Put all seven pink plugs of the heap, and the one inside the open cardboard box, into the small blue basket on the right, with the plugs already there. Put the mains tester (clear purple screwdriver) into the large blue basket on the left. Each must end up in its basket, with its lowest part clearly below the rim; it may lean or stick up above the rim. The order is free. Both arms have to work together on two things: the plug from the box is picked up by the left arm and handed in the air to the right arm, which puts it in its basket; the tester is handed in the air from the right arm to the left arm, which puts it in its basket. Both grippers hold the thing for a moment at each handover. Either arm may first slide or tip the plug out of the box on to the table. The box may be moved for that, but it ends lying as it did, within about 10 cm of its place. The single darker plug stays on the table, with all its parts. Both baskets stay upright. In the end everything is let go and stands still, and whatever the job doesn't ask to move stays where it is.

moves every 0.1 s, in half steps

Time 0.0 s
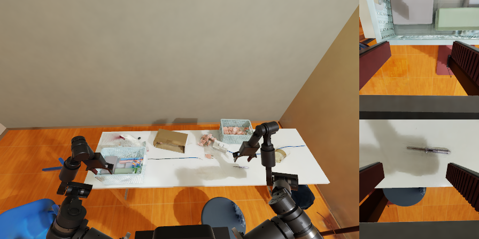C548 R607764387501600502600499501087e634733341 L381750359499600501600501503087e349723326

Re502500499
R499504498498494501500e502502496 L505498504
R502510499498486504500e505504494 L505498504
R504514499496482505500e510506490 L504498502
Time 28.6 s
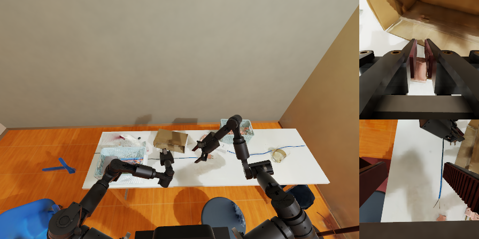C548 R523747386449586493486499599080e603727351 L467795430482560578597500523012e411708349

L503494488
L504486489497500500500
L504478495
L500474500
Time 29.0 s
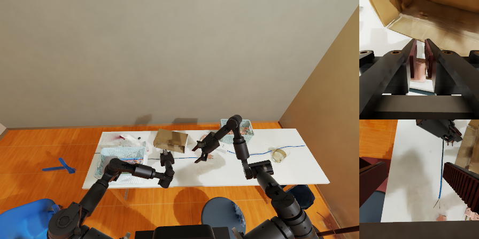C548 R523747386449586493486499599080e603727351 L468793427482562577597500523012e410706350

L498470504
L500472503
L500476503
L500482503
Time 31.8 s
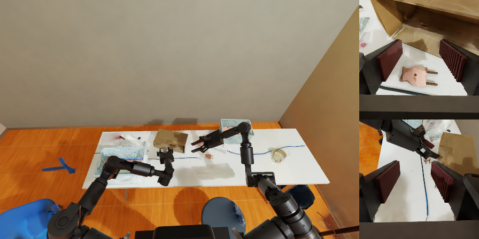C548 R521744402424565503504500600048e606738343 L468787428482562576598501522057e408703351

L491502502492504509500e494496502
L490504500487508512500e490496503
L488504501484510512500e485494503
L486504501481512511500e482492506
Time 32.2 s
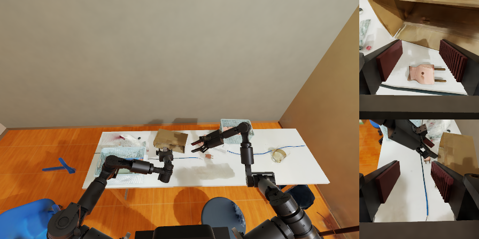C548 R521744402424565503504500600048e606738343 L465788427481568571598512514057e407702352

L487502500478514514500e481490504
L489500498478518514500e482490506
L492500496477520512500e479490505
L492498496476522511500e478490504
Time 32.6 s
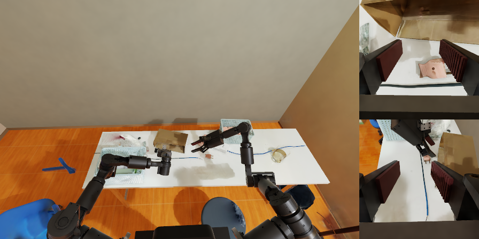C548 R521744402424565503504500600048e606738343 L464789426483577561597524496057e403700353

L501496494476522508500e479490505
L501494494478524507500e481490504
L505492494479524505500e480490503
L506490495481524501500e480492503
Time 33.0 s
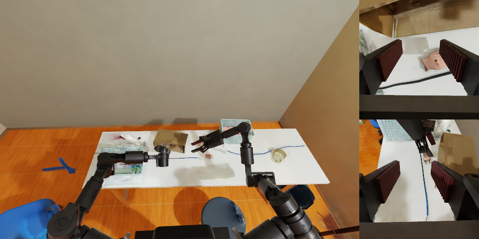C548 R521744402424565503504500600048e606738343 L464788425489586550592527473057e399699354

L509488496484522499500e480492503
L508488497487520500500e484492502
L506490495490516500500e488494501
L506492498494512499500e491496502
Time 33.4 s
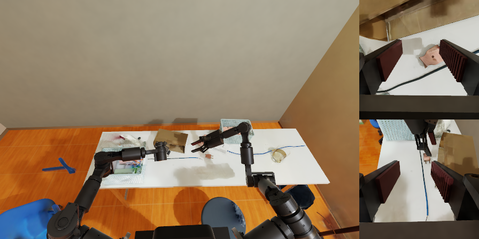C548 R521744402424565503504500600048e606738343 L466786424495590543588525458057e396697354

L504494499497508500500e493498500
Le497500500
hold
hold
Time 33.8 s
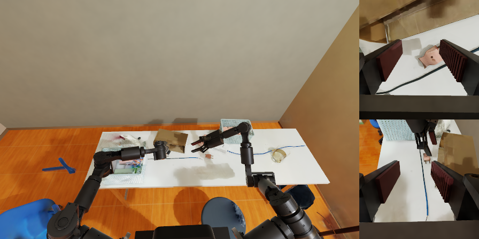C548 R521744402424565503504500600048e606738343 L466785424497590543587524456057e395697354

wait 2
L499502498e498500501
L498504497496504501500e494500499
L494508495491510502500e487500500
L491512492490514500500e480500500
L489512488489520498500e473502497
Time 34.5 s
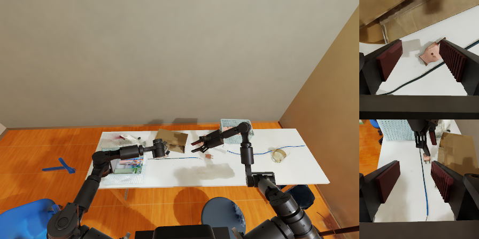C548 R521744402424565503504500600048e606738343 L466786423500592538582522447057e393697354

L488512487486524498500e469502498
L489512486485524496500e470500497
L492508486485526493500e468500497
L492504486487528492500e465500496
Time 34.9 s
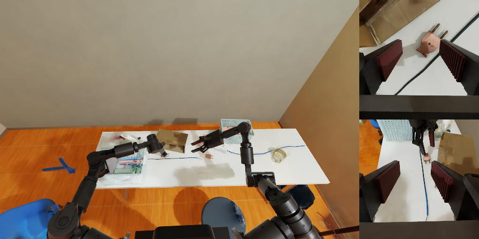C548 R521744402424565503504500600048e606738343 L464788419509596527568513428057e387697354

L493500488488530491500e464500495
L496496491490530487500e464500495
L497492492492528486500e462500493
L496490495495526486500e465500493
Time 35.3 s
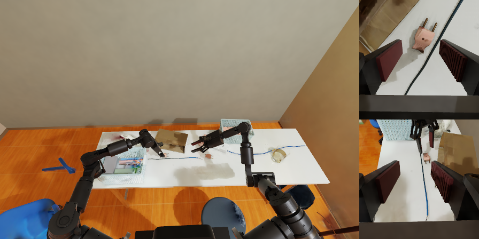C548 R521744402424565503504500600048e606738343 L464788417521596518552505415057e380697353

L500486497499524486500e468500494
L500484500500520487500e470498493
L500484503502518489500e476498495
L501486504502516489500e481500494
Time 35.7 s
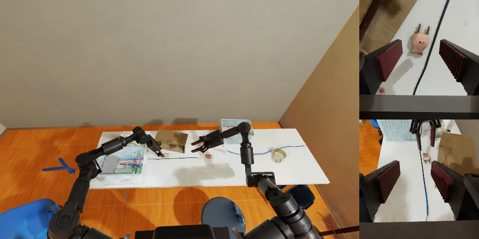C548 R521744402424565503504500600048e606738343 L465784416534593513535501406057e374697351

L500490503501510492500e485500496
L498494501e492500499
Le497500500
hold
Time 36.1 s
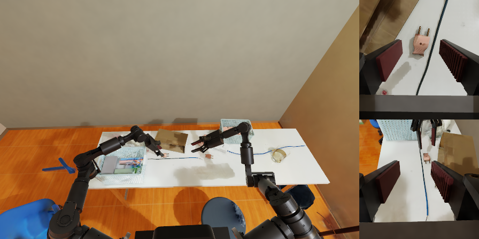C548 R521744402424565503504500600048e606738343 L465783417537592513532500405057e373697351

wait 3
L512528503e516512501
L535582507e543534501
L540596503e552540499
L522556496e529524499
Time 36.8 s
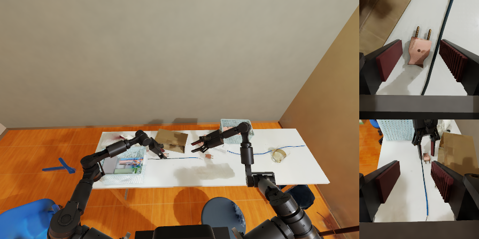C548 R521744402424565503504500600048e606738343 L470797417537592512532499405057e379702351

L506514498
hold
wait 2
L500500500500502500495
L500500500500502500495
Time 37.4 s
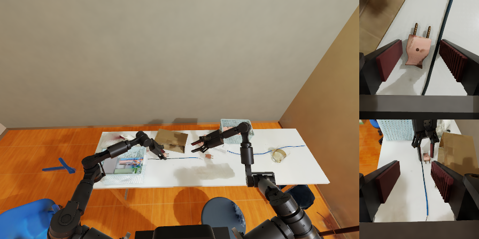C548 R521744402424565503504500600048e606738343 L469798417536592512532500405056e380703351

L500500500500500500495
L500500500500500500492
L500500500500500500492
L500502500500500500492
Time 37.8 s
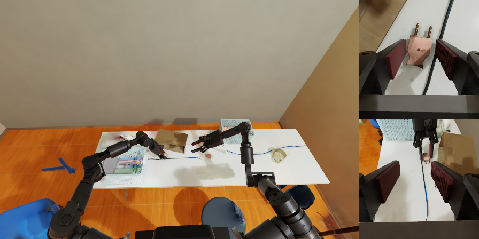C548 R521744402424565503504500600048e606738343 L469798418536592512532500405045e380703351

L502500499500500500492
L500500500500500500492
L500500500500500500492
L500500500500500500492
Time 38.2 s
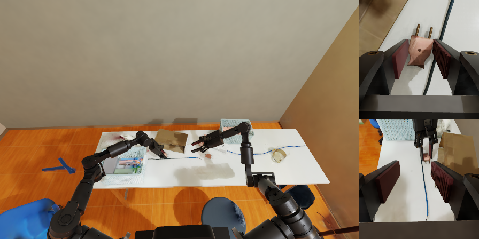C548 R521744402424565503504500600048e606738343 L469797418536592512532500405037e380702351

L500500500500500500495
L550442488499504496495e517480510
L649310452499512488506e551434529
L626340462502512489500e544444522
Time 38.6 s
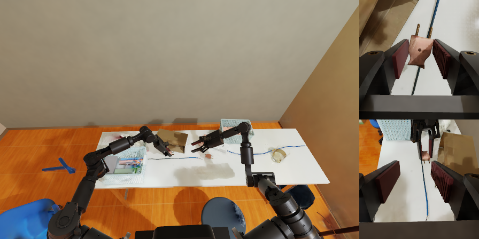C548 R521744402424565503504500600048e606738343 L486777413541590510528498404037e385696354

L634304436504518489500e551426522
L606320422501514494500e550426518
L574378453505512494500e533450511
L519470489
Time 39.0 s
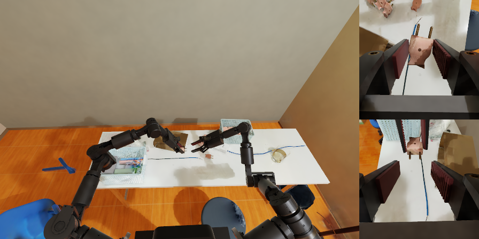C548 R521744402424565503504500600048e606738343 L504750402547588508520498402037e393685357

hold
hold
hold
R483512500e492504496
R448534501498496504500e473510487
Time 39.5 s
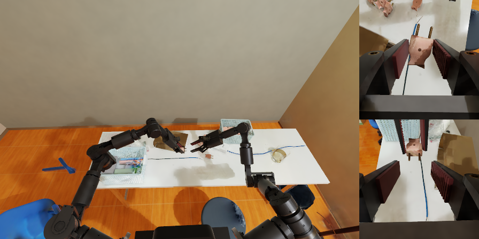C548 R518745402423564503503499600048e605738342 L504750402546588508520498402037e393685357

R440542500498494504500e468512487
R466524498e481508491
R490506497
hold
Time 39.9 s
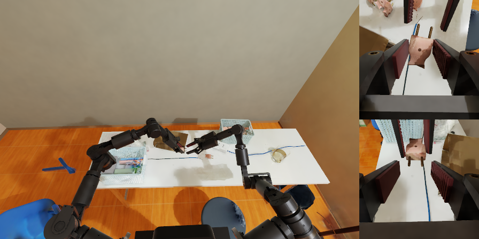C548 R512750402422563500501501600048e602739341 L504750402546588508520498402037e393685357

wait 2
R500500500500502500495
R500500500500502500495
R498500501500500500495
R500500500500500500490
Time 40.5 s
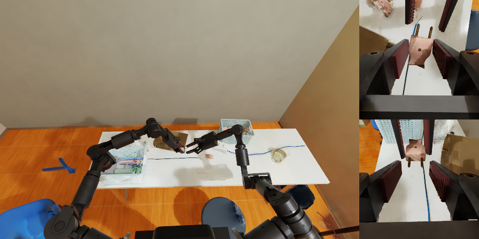C548 R512749402422563501502501600041e602739341 L504750402546588508520498402037e393685357

R500500500500500500495
R500500500500500500490
R500500500500500500490
R500500500500500500495
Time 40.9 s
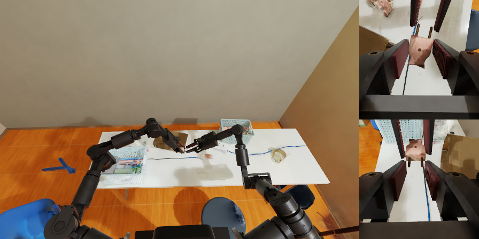C548 R512749402422563501502501600026e602739341 L504750402546588508520498402037e393685357

R500500500500500500490
R500500500500500500490
R500500500500500500495
R500500500500500500490
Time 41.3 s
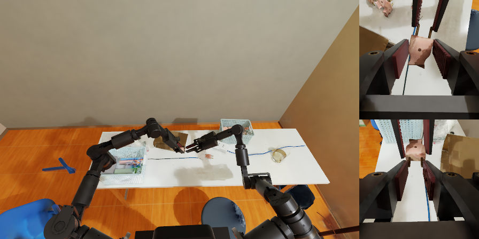C548 R512749402422563501502501600023e602739341 L503750402546588508520498402037e393685357

R500500500500500500495
R500500500500500500495
R500500500500500500495
R500500500500500500505 L500500500500500500521
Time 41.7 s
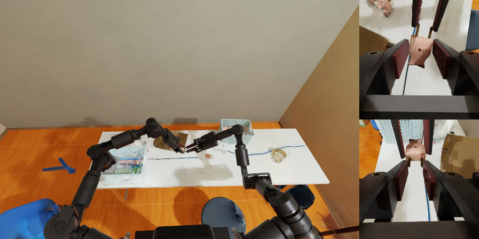C548 R512749402422563501502501600023e602739341 L503750402546588508520498402039e393685357

L500500500500500500521
L500498500500500500518
L500498500500500500506
hold
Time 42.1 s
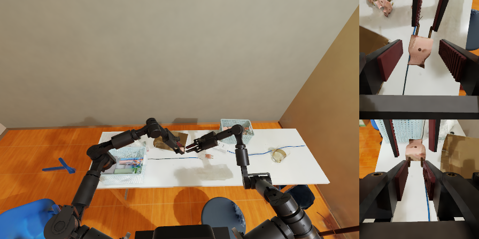C548 R512749402422563501502501600023e602739341 L503750402546588508520498402056e391684357

hold
L472466499e477486499
L421402494e436460498
L405386493e425454496
L447432499e456474495
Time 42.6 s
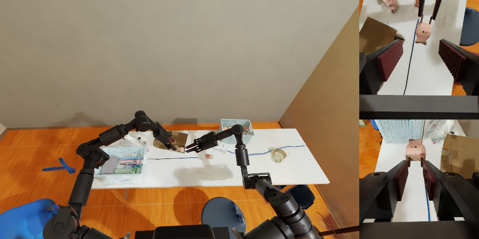C548 R512749402422563501502501600023e602739341 L490735402546589508521498402056e383679356

L485482503
hold
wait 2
R521506525500506497500e509494506
R574522587498520487500e532476526
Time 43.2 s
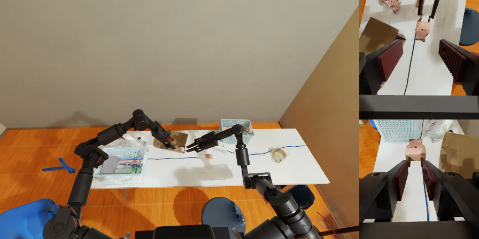C548 R515751406424565503505501600023e604738342 L489733402546588509521499402056e382678356

R652536662497540475500e564450550
R730526713497556470500e588426562
R658510637499536481500e557448540
R685490632500540480500e561438539
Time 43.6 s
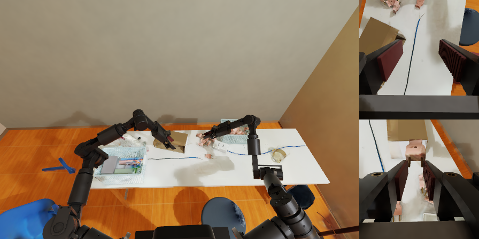C548 R551756439440577523535499594023e617727351 L489733402546588509521499402056e382678356

R760474661499556476500e580410545
R695474612500540483500e560434530
R675464579500534487500e551436522
R693458576499538486500e554432520
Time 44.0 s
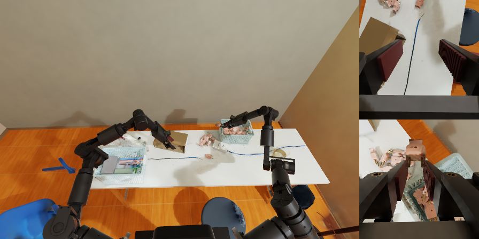C548 R593750461460584537560494579023e628714357 L489733402546588509521499402056e382678356

R663458559502532489500e545442514
R565476521502514496500e518476504
R515492504
hold
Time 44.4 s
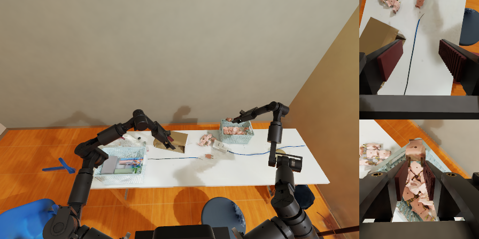C548 R607745467466584542568491573023e633709358 L489733402546588509521499402056e382678356

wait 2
R503550500e497526490
R512644496e494576465
R518674487497504500500e494588455
R513604483494504499500e497550472
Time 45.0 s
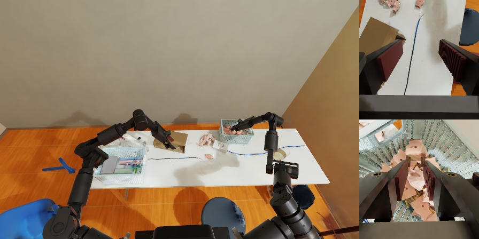C548 R609768465467585542569491572023e632719353 L489733402546588509521499402056e382678356

R504530492
hold
hold
hold
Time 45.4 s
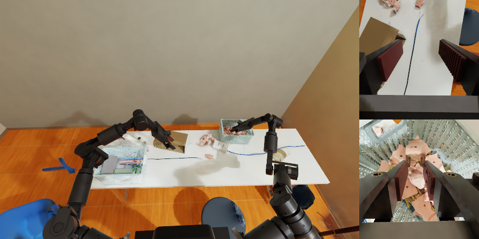C548 R610771464468585541569492572023e632720352 L489733402546588509521499402056e382678356

R500498500502500499535
R500498500500500500535
R498498501500500500526
R501502502500500500507
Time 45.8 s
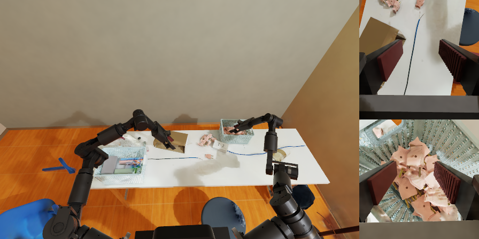C548 R610770465468585542569491572056e632720352 L489733402546588509521499402056e382678356

hold
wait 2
R486480491497500500500e495498504
R453436470492502499500e482484516
R435402456489502498500e472474526
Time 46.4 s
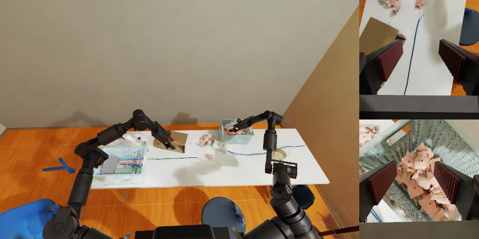C548 R605762461469587539570494571056e630718354 L489733402546588509521499402056e382678356

R450414462493502498500e474476522
R477458482e488488511
R493488498
hold
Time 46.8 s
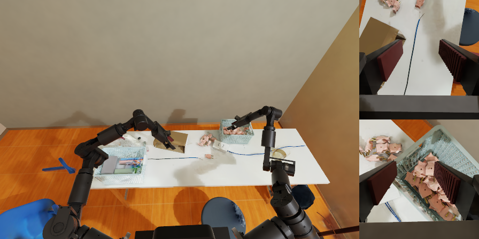C548 R599753458469587538571494570056e626717356 L489733402546588509521499402056e382678356

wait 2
R484506489496500498500e490502503
R445516463490506497500e462520499
R401522434486514495500e428540491
R374518414487520492500e405552483
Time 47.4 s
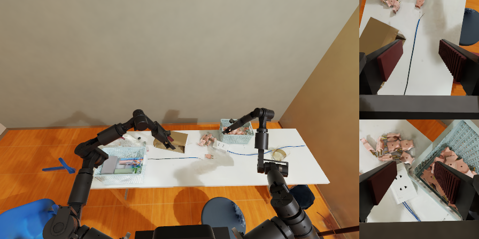C548 R587757448475591533577498564056e618721355 L489733402546588509521499402056e382678356

R372504408491522494500e399548478
R391492416496520498500e409538475
R430490445497514500500e438524484
R469494478e472508493
